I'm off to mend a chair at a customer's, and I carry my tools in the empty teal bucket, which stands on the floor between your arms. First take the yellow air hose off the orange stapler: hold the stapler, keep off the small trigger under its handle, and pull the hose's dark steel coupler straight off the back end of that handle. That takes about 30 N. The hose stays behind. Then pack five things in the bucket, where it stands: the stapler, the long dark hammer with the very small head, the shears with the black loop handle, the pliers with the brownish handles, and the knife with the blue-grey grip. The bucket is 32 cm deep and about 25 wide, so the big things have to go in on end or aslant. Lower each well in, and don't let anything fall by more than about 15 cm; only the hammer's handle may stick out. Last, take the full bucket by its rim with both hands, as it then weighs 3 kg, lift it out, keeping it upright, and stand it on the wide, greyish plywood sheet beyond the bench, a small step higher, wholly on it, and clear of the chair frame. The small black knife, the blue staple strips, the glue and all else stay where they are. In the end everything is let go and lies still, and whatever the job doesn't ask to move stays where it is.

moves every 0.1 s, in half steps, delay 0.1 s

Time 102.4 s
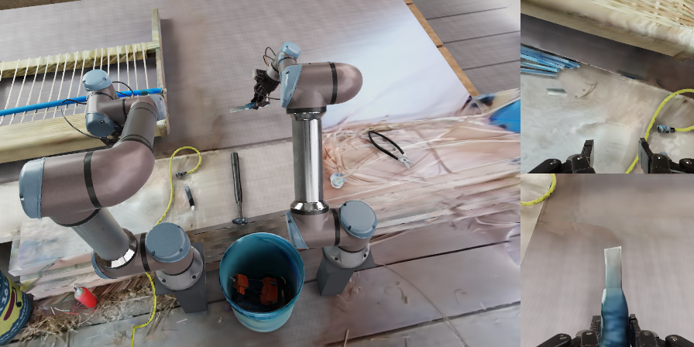C556 R487818556454588491480500598031 L377778468501600499588500548049

R499492504
R499494504
hold
hold
hold
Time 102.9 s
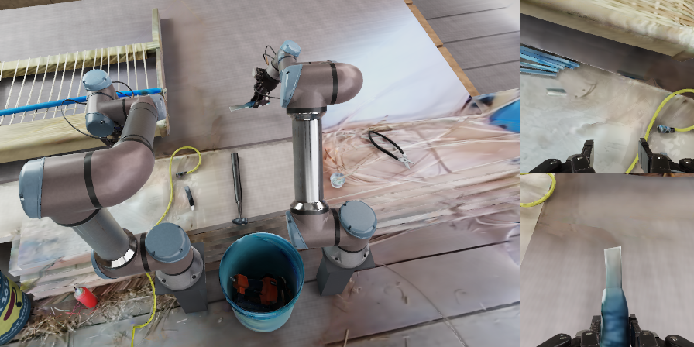C556 R487816557454588492480499598031 L377778468501600499588500548049

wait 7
R489502485498498500490
R462498447495494495490
R420492386490486489490
R379480312484476481490
R347470229480466472490
R374476267484470475490
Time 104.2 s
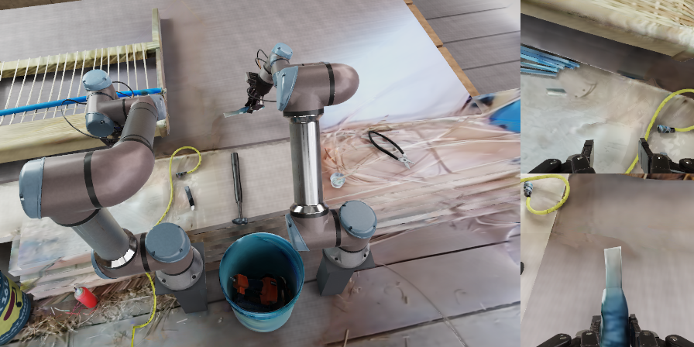C556 R477815542459590484474505596031 L377778468501600499588500548049

R372472205483464469490
R413478275488472476490
R415474203488464468490
R442478270490472475490
R452474188490462466490
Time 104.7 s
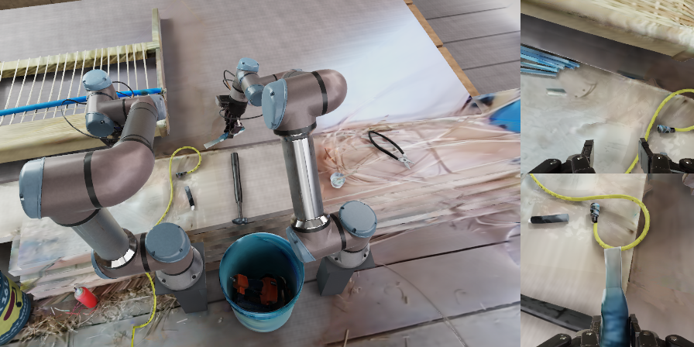C556 R461812506475593472460516590031 L377778468501600499588500548049

R472480257492470473490
R494476178493460463490
R504480251495468472490
R538476184495456462490
R540482258497466470490
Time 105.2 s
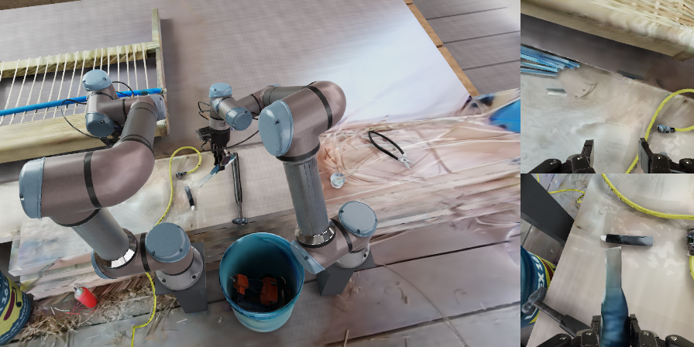C556 R457809460498594465447528580031 L377778468501600499588500548049

R583480201502454461490
R573484273502466469490
R619484231506454462490
R599488298506466470490
R644486269509456465490
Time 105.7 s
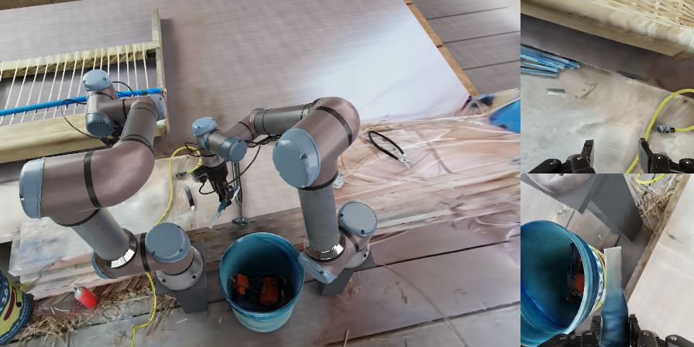C556 R468806420522592468438539568031 L377778468501600499588500548049

R616490330509466473490
R658490311512458468490
R691492314515452467490
R662494354513460472490
R677494366515458473490
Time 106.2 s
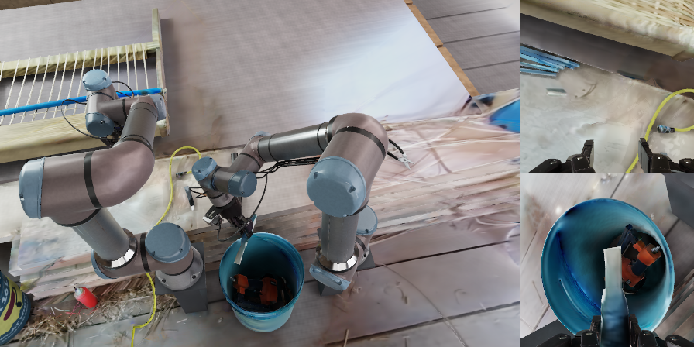C556 R491805391543588480431546556031 L377778468501600499588500548049

R673496390517460475490
R664498410516462477490
R632498435513470483490
R591500459509478488490
R555500479506488493490
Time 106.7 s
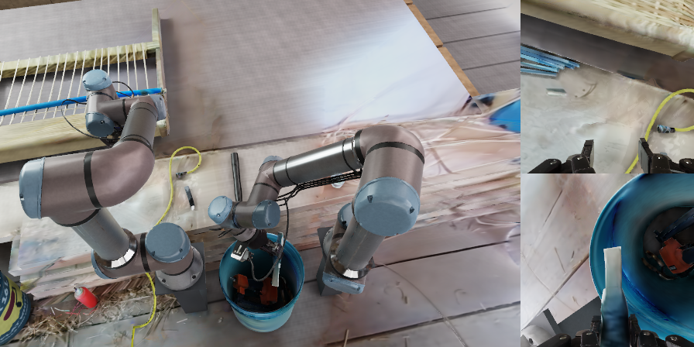C556 R513804376555584495427550546031 L377778468501600499588500548049

R530500489503494497490
R516500496
R507498498
hold
hold
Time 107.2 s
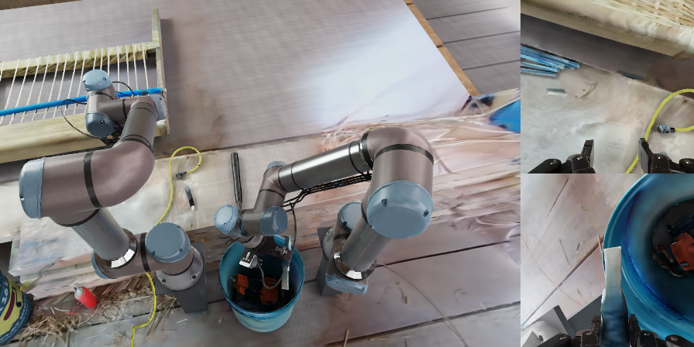C556 R517804375556583498427551545031 L377778468501600499588500548049

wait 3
R500512502
R500526502
R500536502
R500544500
R500548500
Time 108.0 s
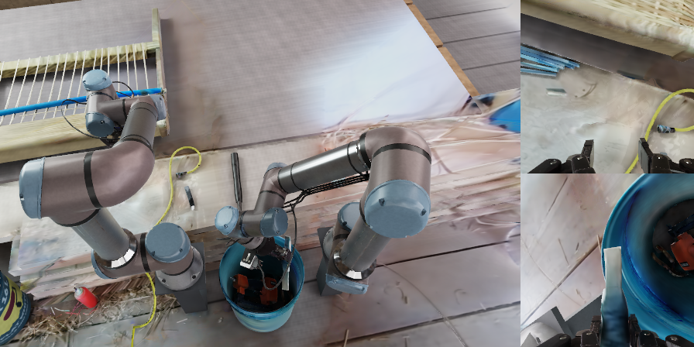C556 R517806375556583498427551545031 L377778468501600499588500548049

R500550500
R500550500
R500546500
R500546500
R500546500
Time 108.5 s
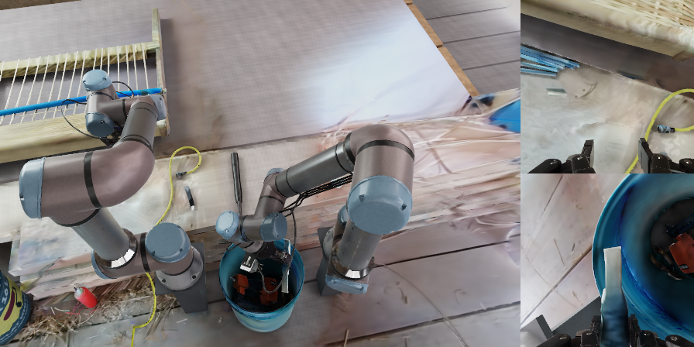C556 R517814375556583498427551545031 L377778468501600499588500548049

R500548500
R500550500
R500550500
R500550502
R500550502
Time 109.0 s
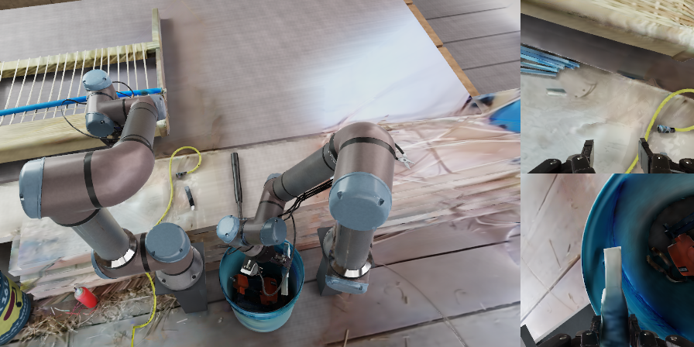C556 R517821375556583498427551545031 L377778468501600499588500548049

R500546502
R500546500
R500546500
R500548500
R500548500
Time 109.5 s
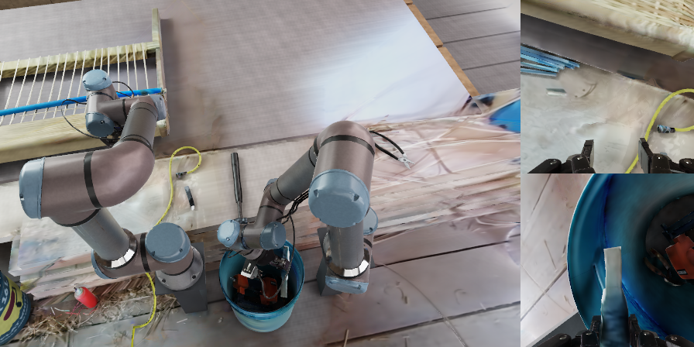C556 R517828375556583498427551545031 L377778468501600499588500548049

R500550500
R500550500
R500550500
R500546500
R500546500
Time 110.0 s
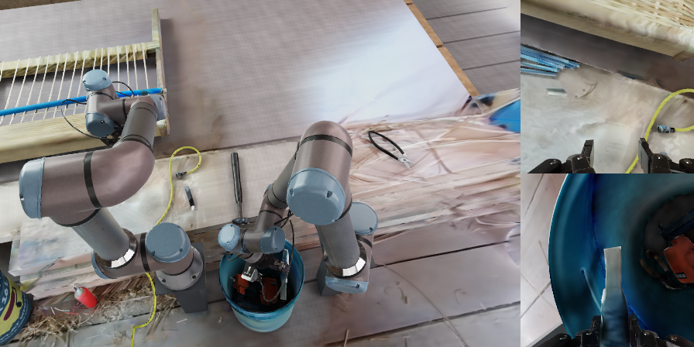C556 R517835375556583498427551545031 L377778468501600499588500548049

R500546500
R500548500
R500550500
R500550500
R500550500
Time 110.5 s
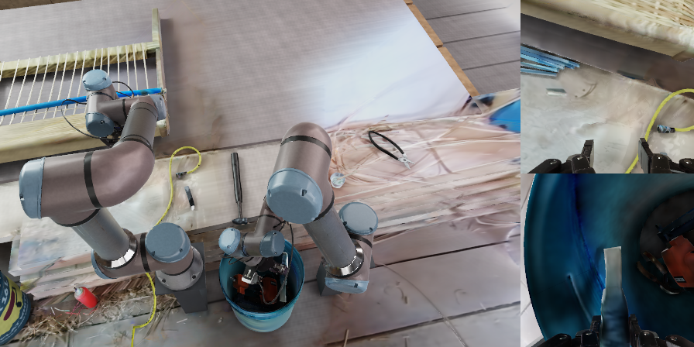C556 R517843375556583498427551545031 L377778468501600499588500548049

R500550500
R500546502
R498546501
R498546501
R498548501
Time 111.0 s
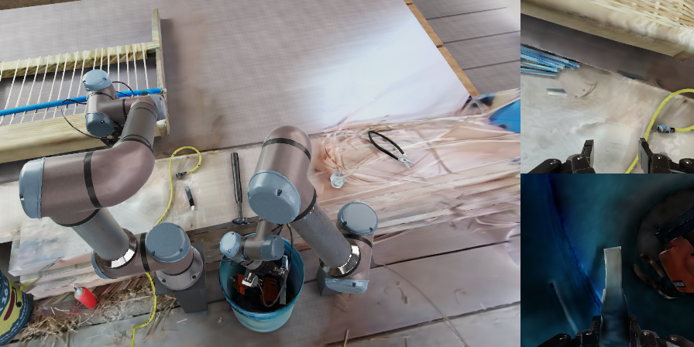C556 R517849375556583498427551545031 L377778468501600499588500548049

R498550501
R498550501
R500552502
R500552500
R500546500
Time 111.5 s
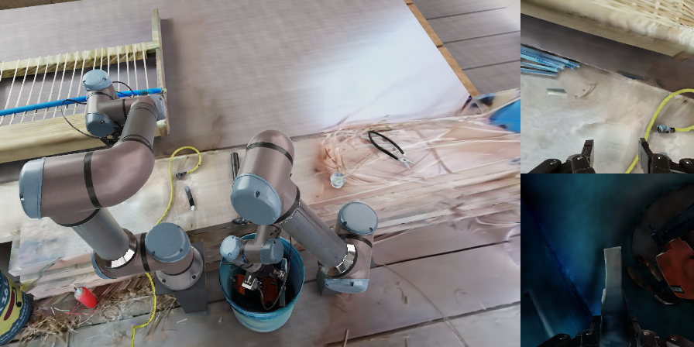C556 R517856375556583498427551545031 L377778468501600499588500548049

R500546500
R498546500
R498548501
R498550501
R500550500
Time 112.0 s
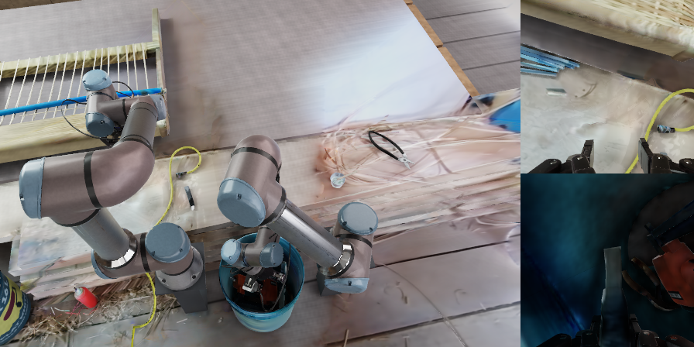C556 R517864375556583498427551545031 L377778468501600499588500548049

R500552500
R500550500
R500546500
R500544500
R500540502
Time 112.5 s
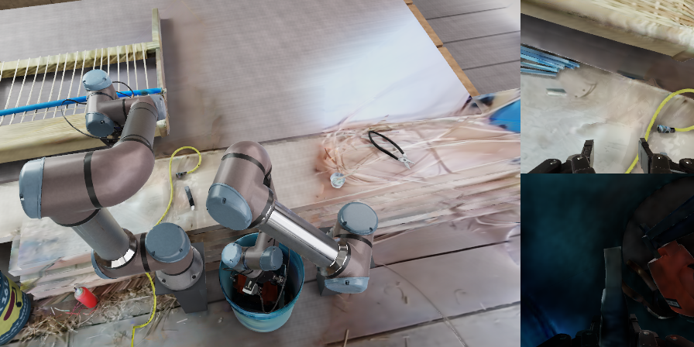C556 R517871375556583498427551545031 L377778468501600499588500548049

R500538502
R498534501
R498532501
R498528500
R500526500
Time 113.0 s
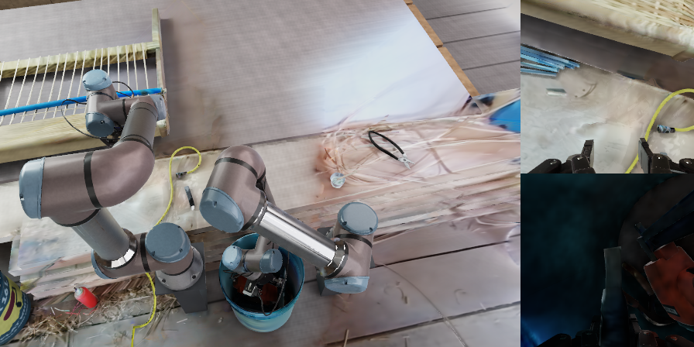C556 R517875375556583498427551545031 L377778468501600499588500548049

R500524500
R500522500
R500520500
R500518500
R500516500
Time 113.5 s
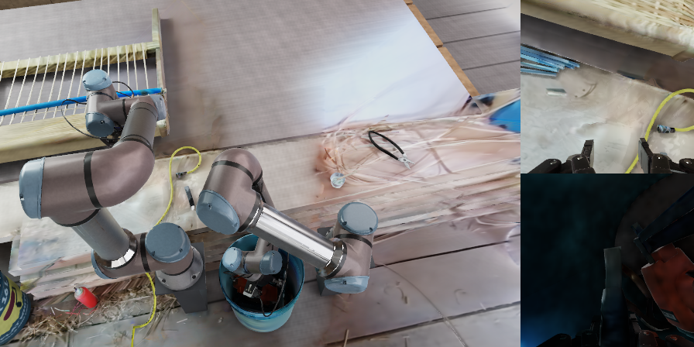C556 R517879375556583498427551545031 L377778468501600499588500548049

R500514500
R498514500
R498512500
R498512500
R500510500
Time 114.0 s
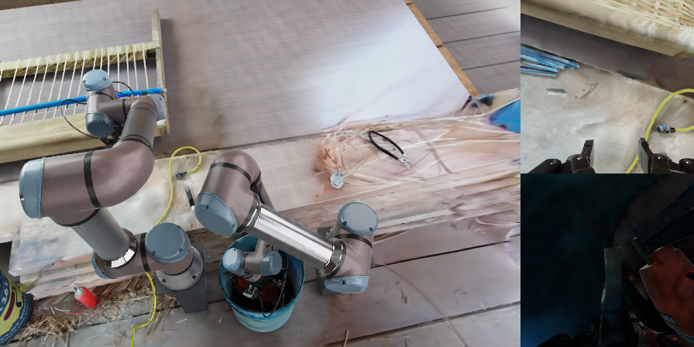C556 R517881375556583498427551545031 L377778468501600499588500548049

R500510500
R500510500
R500510500
R500510500
R500510500
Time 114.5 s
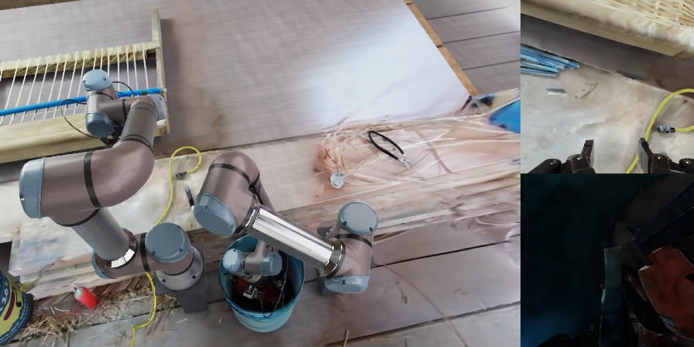C556 R517882375556583498427551545031 L377778468501600499588500548049

R500510500
R498510500
R498510500
R498508500
R500506500
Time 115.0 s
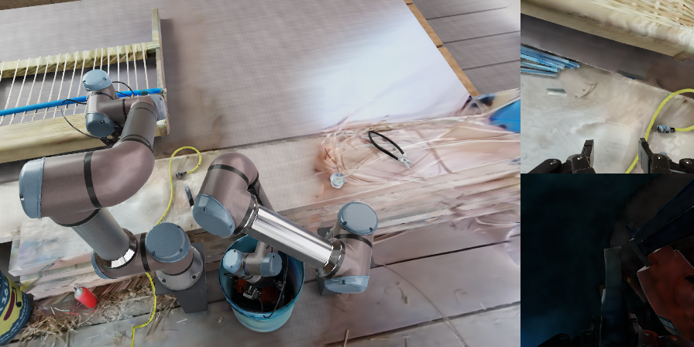C556 R517883375556583498427551545031 L377778468501600499588500548049

hold
hold
R500502500500500500524
R500500500500500500524
R500500500500500500524
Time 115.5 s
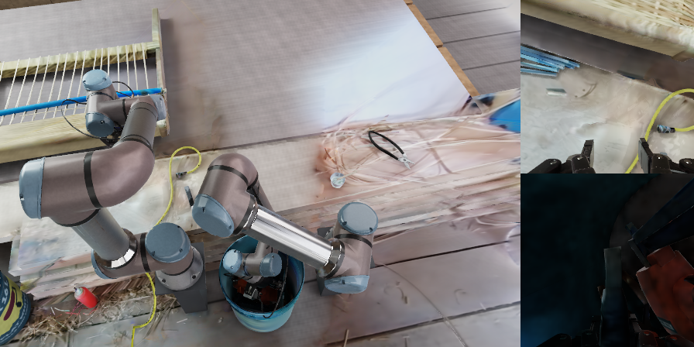C556 R517884375556583498427551545031 L377778468501600499588500548049

R500500500500500500524
R500500500500500500523
R500500500500500500509
hold
hold
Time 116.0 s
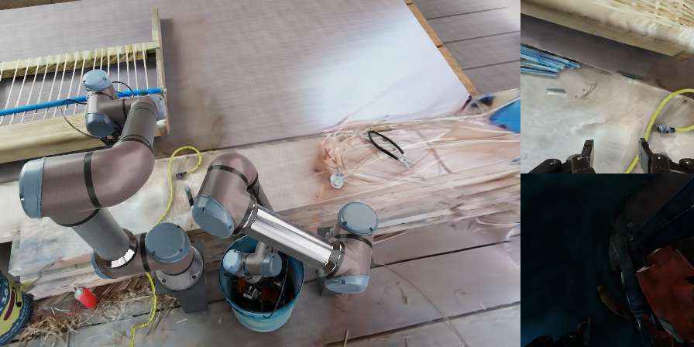C556 R517884375556583498427551545055 L377778468501600499588500548049

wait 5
R494490500
R485480500
R479470501
R475464502
R473460501
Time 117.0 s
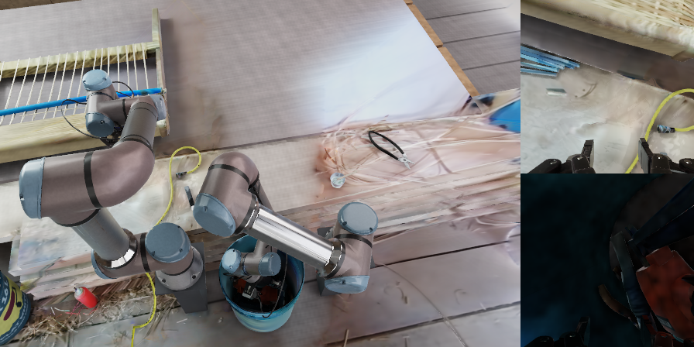C556 R516882375556583498427551545055 L377778468501600499588500548049

R471458501
R471458501
R473460501
R479458501
R487456501
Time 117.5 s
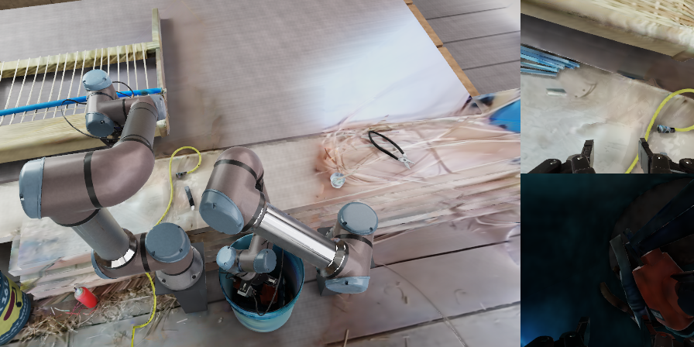C556 R512876376556583498427551545055 L377778468501600499588500548049

R492454500
R498452500
R500450500
R500450500
R500450500
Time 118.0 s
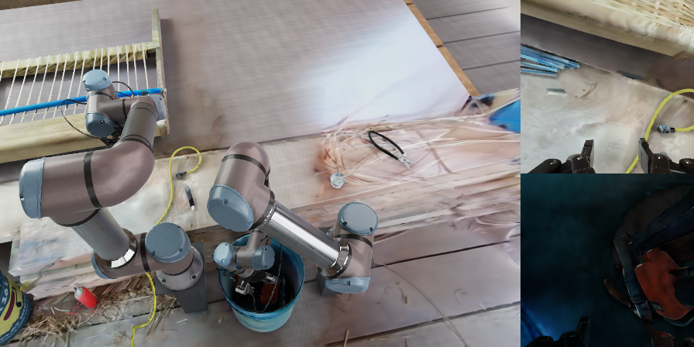C556 R510869376556583498427551545055 L377778468501600499588500548049

R500462500
R500460500
R500460500
R500456500
R502452500
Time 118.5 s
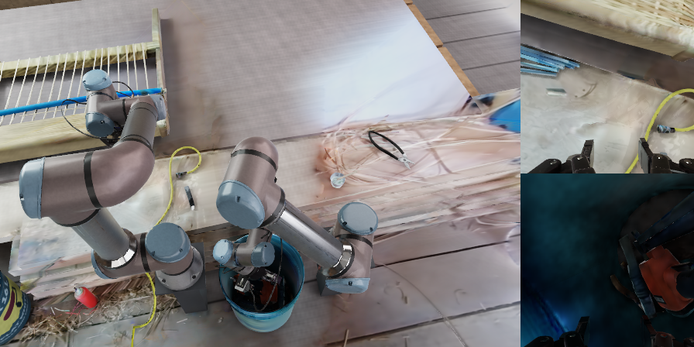C556 R510863376556583498427551545055 L377778468501600499588500548049

R502450500
R502450500
R502450500
R500462500
R500462500
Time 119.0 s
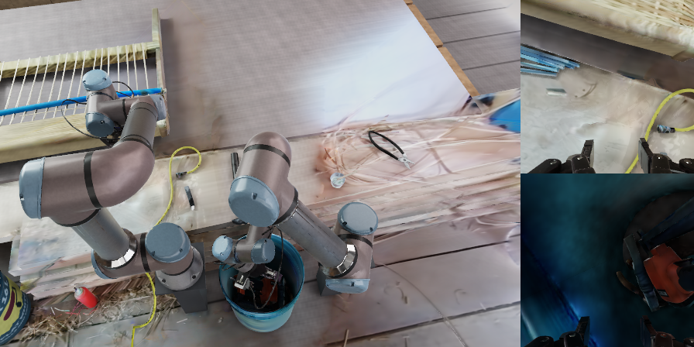C556 R510856376556583498427551545055 L377778468501600499588500548049

R500460500
R500456500
R502452500
R502450500
R502450500
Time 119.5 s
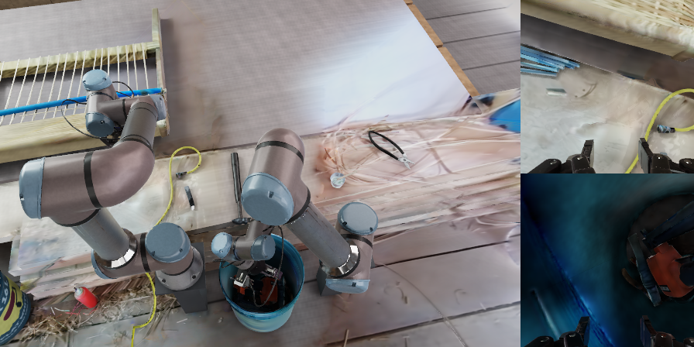C556 R510850376556583498427551545055 L377778468501600499588500548049

R502450500
R500462500
R500462500
R500460500
R500456500
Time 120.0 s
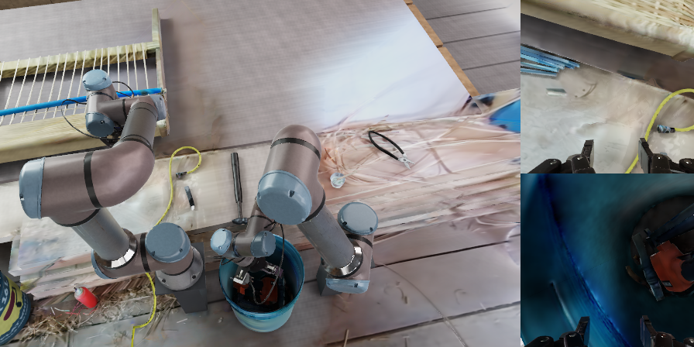C556 R510843376556583498427551545055 L377778468501600499588500548049

R502454500
R502452500
R500450500
R500450500
R500462500
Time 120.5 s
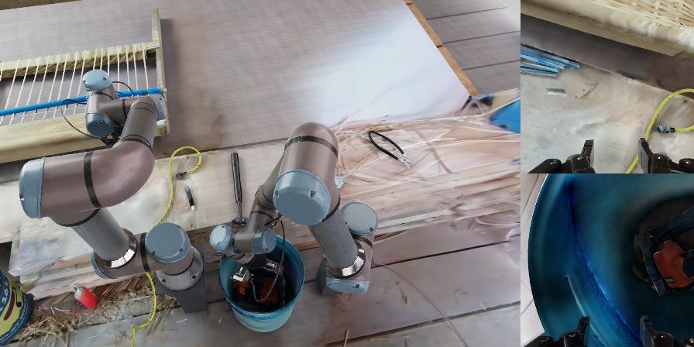C556 R511836376556583498427551545055 L377778468501600499588500548049

R500462500500500502532
R500460500500500502532
R500456500500500500532
R500452500500500500532
R500450500500500500524
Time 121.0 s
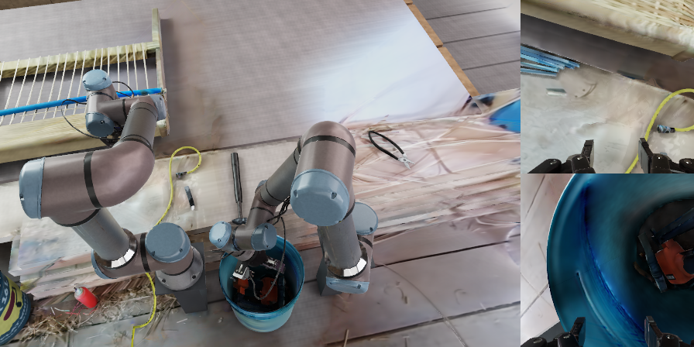C556 R511829376556583498427551545078 L377778468501600499588500548049

R500450500500500500509
R500450500
R500462500
R500474500
R500484500
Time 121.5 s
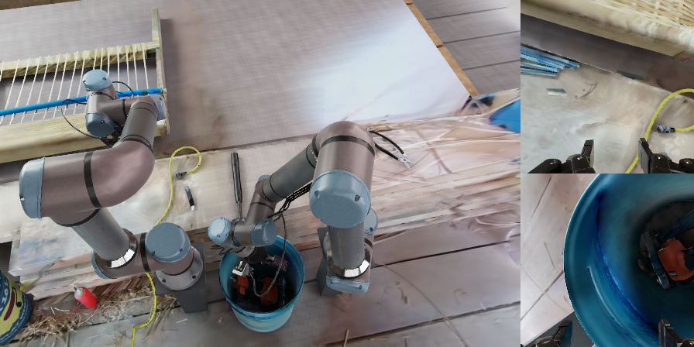C556 R511823376556583498427551545087 L377778468501600499588500548049

R500492500
R498496501
hold
hold
hold
